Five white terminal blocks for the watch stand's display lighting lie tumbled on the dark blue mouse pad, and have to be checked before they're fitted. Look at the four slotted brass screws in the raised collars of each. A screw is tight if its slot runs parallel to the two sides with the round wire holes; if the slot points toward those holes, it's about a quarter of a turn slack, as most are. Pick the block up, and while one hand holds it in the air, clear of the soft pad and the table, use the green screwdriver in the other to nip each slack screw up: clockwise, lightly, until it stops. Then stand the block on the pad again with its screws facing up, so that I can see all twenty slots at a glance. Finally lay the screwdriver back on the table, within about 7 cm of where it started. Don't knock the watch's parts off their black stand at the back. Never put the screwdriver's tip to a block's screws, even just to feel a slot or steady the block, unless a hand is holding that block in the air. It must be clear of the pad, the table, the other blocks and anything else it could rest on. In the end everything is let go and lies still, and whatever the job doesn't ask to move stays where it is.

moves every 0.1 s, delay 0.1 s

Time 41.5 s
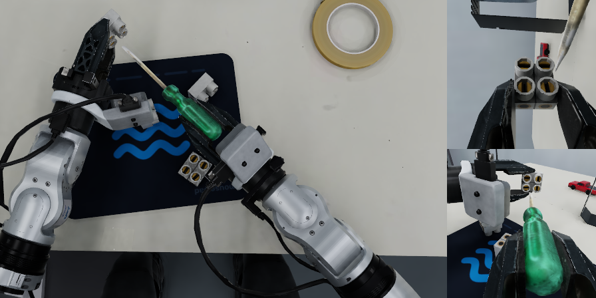C582 R496658285429511570567479571023e562653219 L471658311531508595500600492032e443654222

R495498496527496475490
R495498496513498489490
R496498497503499498490
R497498498
R497498498
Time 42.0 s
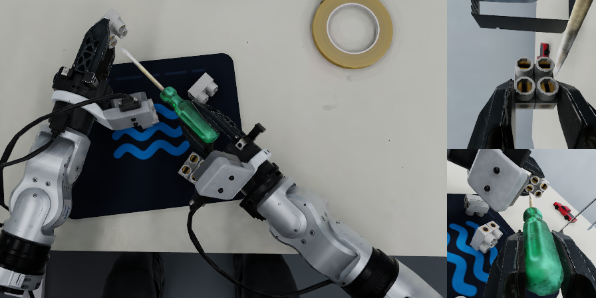C582 R496658284430510570557448564023e564651221 L471658311531507595500600492032e443654222

R498498498
R498499499
hold
hold
hold
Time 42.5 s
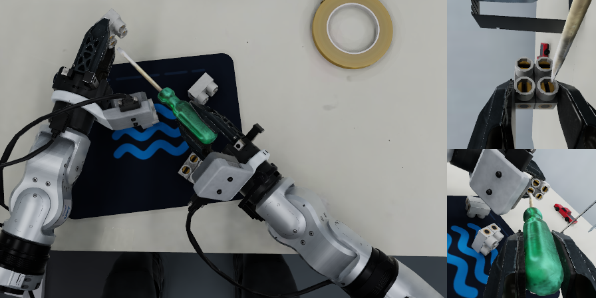C582 R495658284429509570556448564023e565651222 L471658311531507595500600492032e443654222

hold
Re508492510
Re514484521
R500502499e516478528
R500503498497500502490e513476528
R502503499e511473531
R504502501e509469534
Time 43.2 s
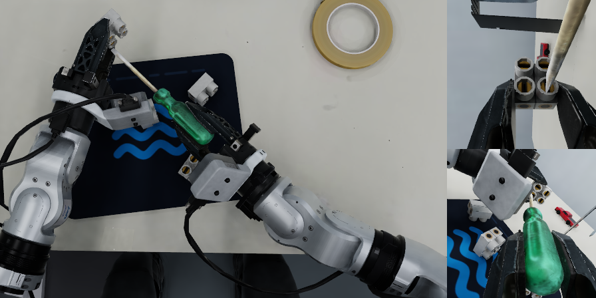C582 R494657283427508568555448565023e569644231 L471658311531507595500600492032e443654222

R506503502e505471531
R507505503499503498490
R508504505500503498490
R507499506502503498490
R504496505
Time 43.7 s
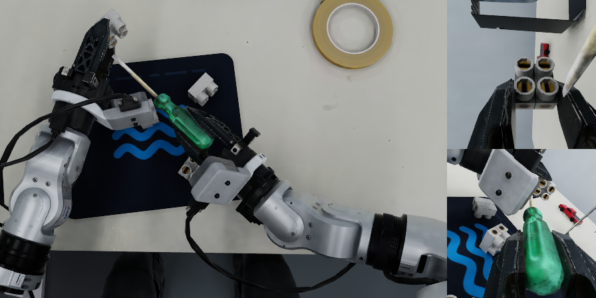C582 R494658283428510569556449565023e570638238 L471658311531507595500600492032e443654222

R503497503
R501498501
R500498501
hold
hold
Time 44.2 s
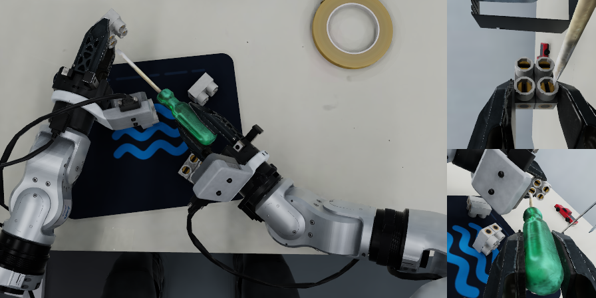C582 R495658283429509569556448564023e570636240 L471658311531507595500600492032e443654222

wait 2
R499500502
R498500503
R496501504
R495501505
R495502506496500503490
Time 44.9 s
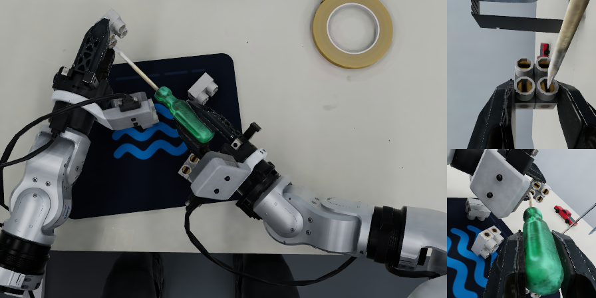C582 R494657284428509569556448564023e569637241 L471658311531507595500600492032e443654222

R496502506494501505490
R496500506489501511490
R496500506486502514490
R498501504474502525490
R499501502465503534490
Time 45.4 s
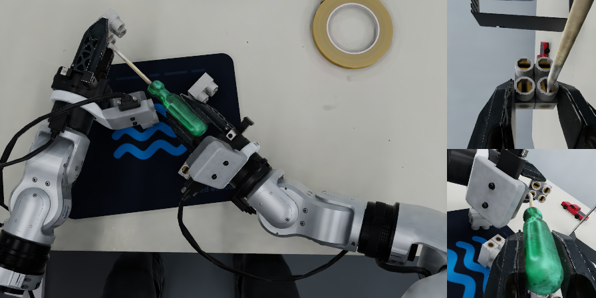C582 R492658286428509569564471571023e568639240 L471658311530508595500600492032e443654222

R500500502460504540490
R500500502459504541490
R501500502459503541490
R501500502458503541490
R500500501458503541490
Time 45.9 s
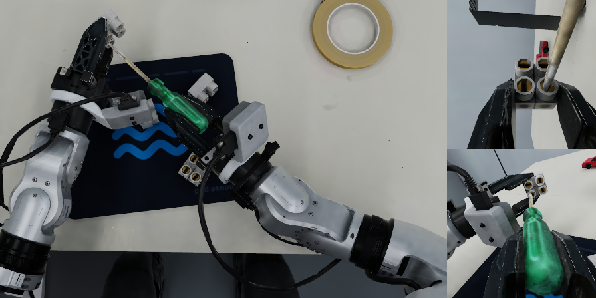C582 R492658286427508568563547562023e567644235 L471658311530508595500600492032e443654222

R499500501458503542490
R499500500458503542490
R499500500457503542490
R502498497478501522490
R507497497499500501490
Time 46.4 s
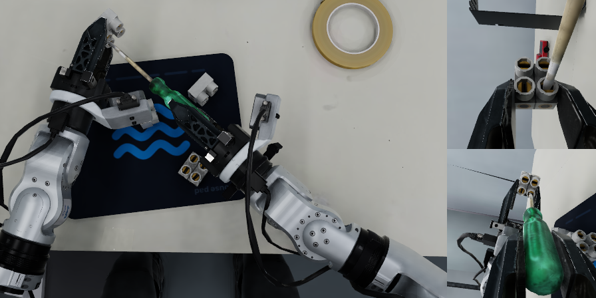C582 R492658286427506568514599506023e564649228 L471658311530508595500600492032e443654222

R508496494514498486490e505499490
R508497492517498484490e505499488 L497500500
R505494493518498484490 L495501501
R502489494518497483490 L495501501
R499488495518497483490 L496502501
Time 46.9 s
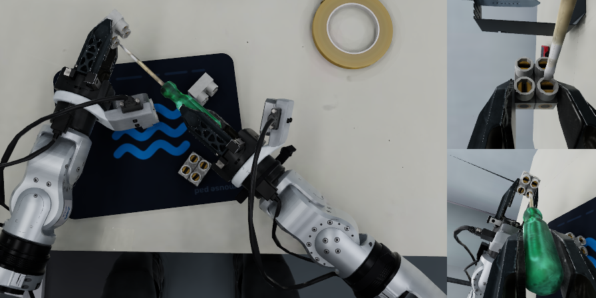C582 R496657285427508568534590526023e565650223 L472658310532507595500600493032e443654222

R497487497518497483490 L497502501
R496491497529496473490 L497502500
R497497497539495462490 L499502500
R497500496546495455490
R497501496548495453490
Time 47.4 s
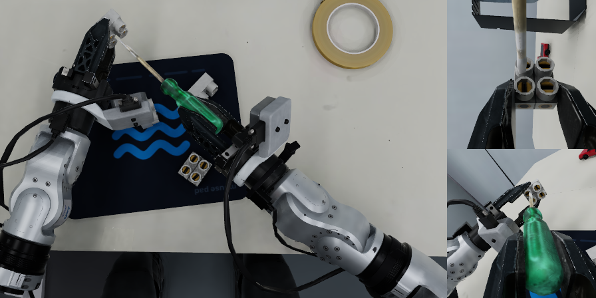C582 R496653285428509568565543563023e568646227 L471658311531507595500600492032e443654222

R497501496548495453490
R498501497548495452490
R498501496531497469490
R499502497514499486490
R499502498503500497490
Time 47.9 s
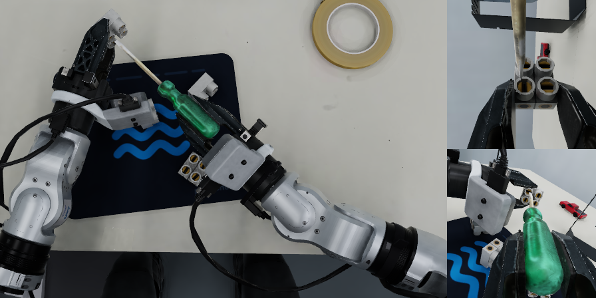C582 R496653284428509569564467570023e571642232 L471658311531507595500600492032e443654222

R499501498
R499501499
hold
hold
hold
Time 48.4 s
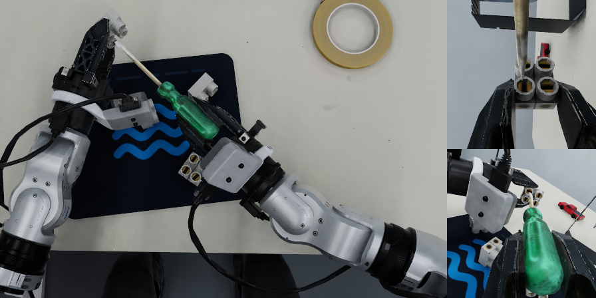C582 R495653284429509569563465569023e570642232 L471658311531507595500600492032e443654222

hold
R498502500503499496490
R496502501506499493490
R495501503505499494490
R495500505503500497490
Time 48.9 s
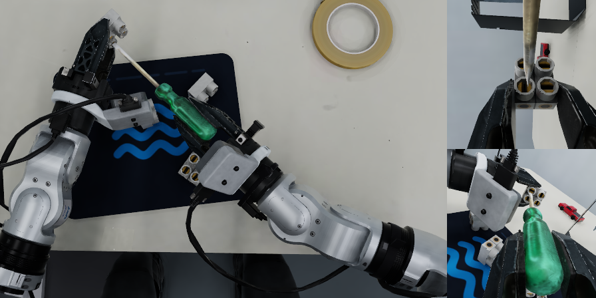C582 R494654284428510569560459569023e570642233 L471658311531507595500600492032e443654222

R496500506498500502490
R496501507495501505490
R497500507489501511490
R497499507486502515490
R499498506476503524490 L504498499
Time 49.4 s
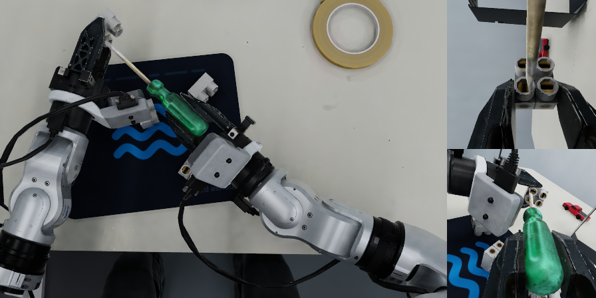C582 R492654285427510568563472572023e567645233 L470658311528508596501600492032e443654221

R501498505467504532490 L505499498
R501497504462504538490 L506499498
R501497504461505539490 L506498498
R501496505461505540490 L505499499
R501495504461504540490 L505499499
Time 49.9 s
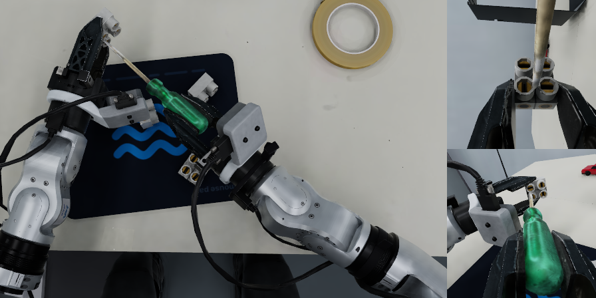C582 R492655286427511567564545562023e565649228 L469658311528508596500600492032e443654221

R501495504461504540490 L505499498
R501494504461504540490 L505499498
R500494503461504541490 L505499499
R500495503461504541490 L505499499
R503494500481502522490 L505499498
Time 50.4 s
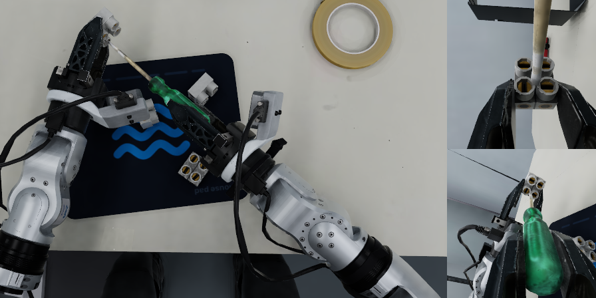C582 R492655286426509567529594519023e562652224 L469658311528508596500600492032e443654221

R506494497500500502490 L505499498
R507494495513499489490e504499492 L505499499
R506494493517498486490e504499491
R512499493518498484490 L497500501
R515502493518497485490 L495499502
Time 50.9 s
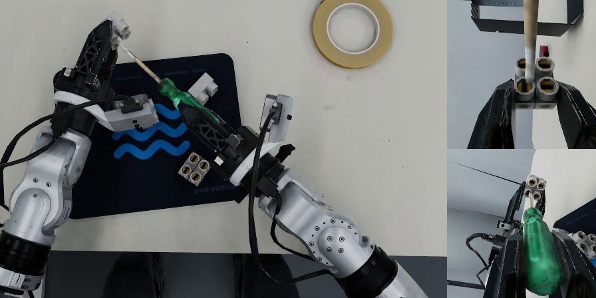C582 R496654284427508568532592523023e563653220 L473658310533508594500600492032e443654221

R512504495512498490490 L493499502
R509503498508498494490 L494500502
R509504499506499495490 L497500501
R510507500505499495490 L497500501
R509506500505499496490
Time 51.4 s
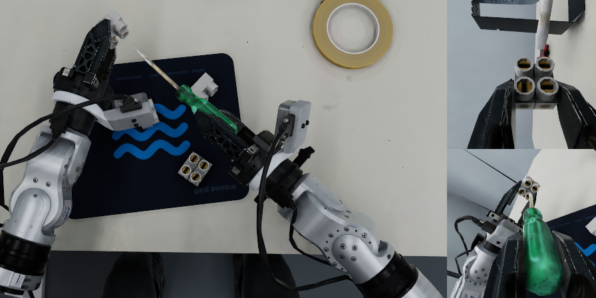C582 R501656283426508567542583536023e567650218 L472658310531507595500600492032e443654221

R508505501504499497490
R508505501504500497490
R508505501503500497490
R508505501503500496490
R505503501
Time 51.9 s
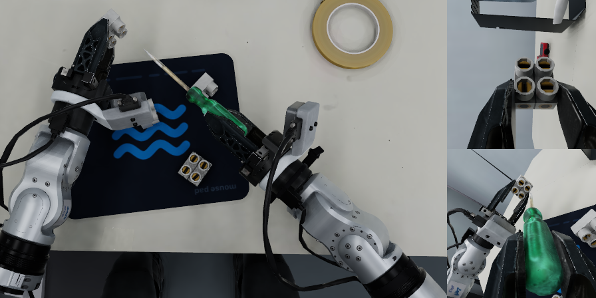C582 R504658284426508567547578542023e568649217 L471658311531508595500600492032e443654221

R503502500
hold
hold
hold
hold
hold
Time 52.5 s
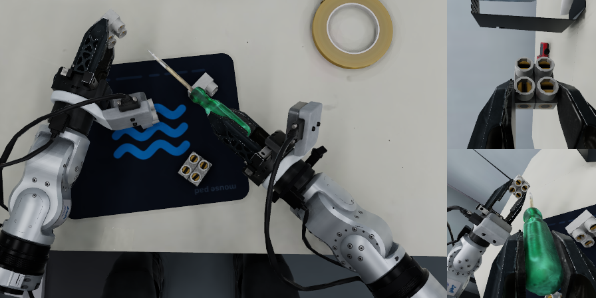C582 R505659284426508567547577542023e569648217 L471658311531508595500600492032e443654221

hold
hold
R495497500506500495490
R490494500511499489490
R485491500516498485490
R483489499517498485490
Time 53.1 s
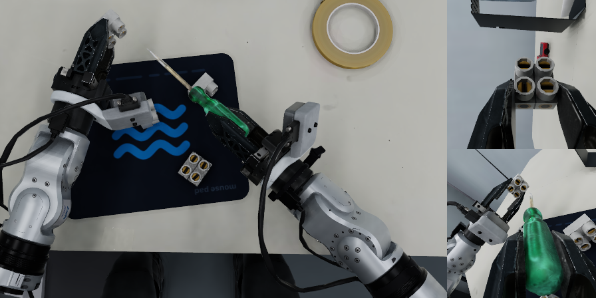C582 R503658284427509568555567550023e568649218 L471658311531508595500600492032e443654221

R484490499517498485490
R484490499517498484490
R484490499517498484490
R483491498517498484490
R488493498527497474490
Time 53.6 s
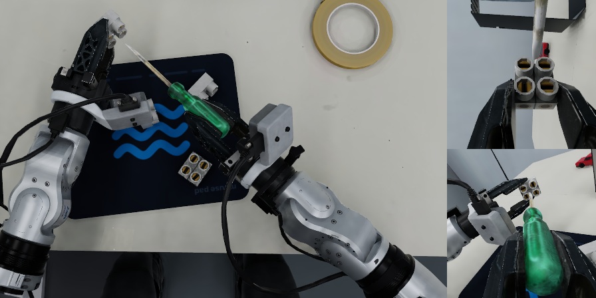C582 R498655284427509568565541564023e567649222 L471658311531508595500600492032e443654221

R493496498538496463490
R497498499545496456490
R498498499547496455490
R498498499531497471490
R498498499515499487490
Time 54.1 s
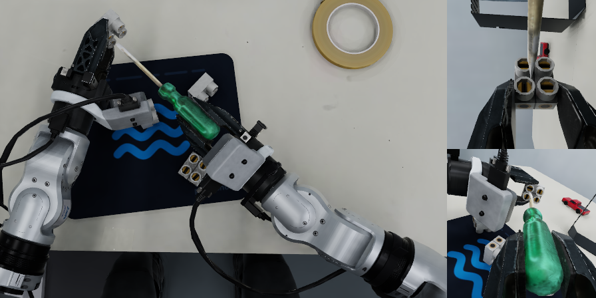C582 R496654284428511569562465570023e569645228 L471658311531508595500600492032e443654221

R499497500505500498490
R499496501
R499496501
R500497501
R499497501
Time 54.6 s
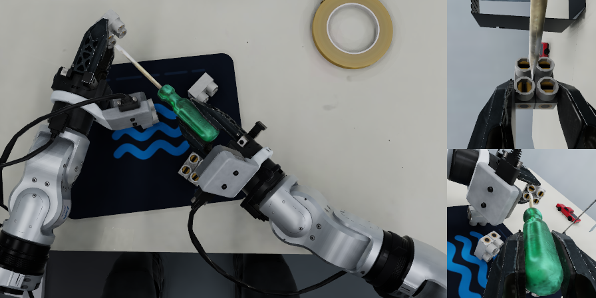C582 R496654284428510569559455567023e570645229 L471658311531508595500600492032e443654221

R499498501
hold
hold
hold
R498500501
R496500502
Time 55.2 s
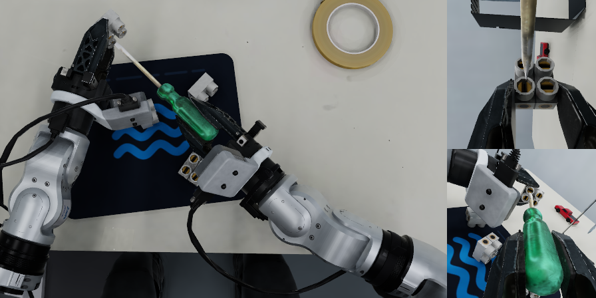C582 R495653284428509569559455567023e569645230 L471658311531508595500600492032e443654221

R495500503
R496502505
R496503505497501502490
R496503505494501505490
R496503505488501510490
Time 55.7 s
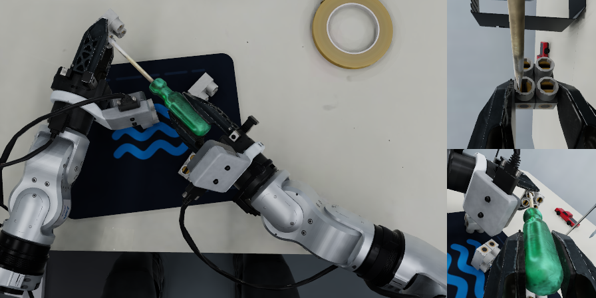C582 R493653285428508569560457567023e567646231 L471658311530508595500600492032e443654221

R497502505484501514490
R498501503474502525490
R500501502465503533490 L502500499
R501501502459503539490 L503500499
R501500501459503540490 L503500499
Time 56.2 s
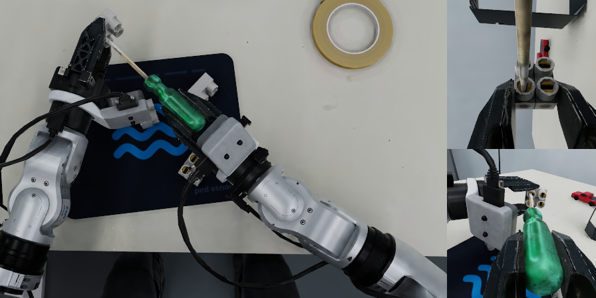C582 R491654286428509568569511572023e563650228 L470658311529508595500600492032e443654221

R502501501458504541490 L504500499
R502501501458503541490 L504500499
R501501501458503541490 L503500499
R501500500458503541490 L503500499
R500500500458503541490 L503500499
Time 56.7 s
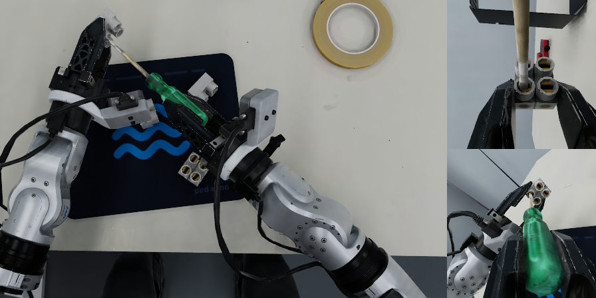C582 R492654287427508568547578542023e559654223 L470658311529508595500600492032e443654221

R500500500458503541490 L503500499
R503499497478501522490 L502500499
R507498495498500502490 L503500499
R508496492512499490490
R507497491516498486490e507497491 L498499501
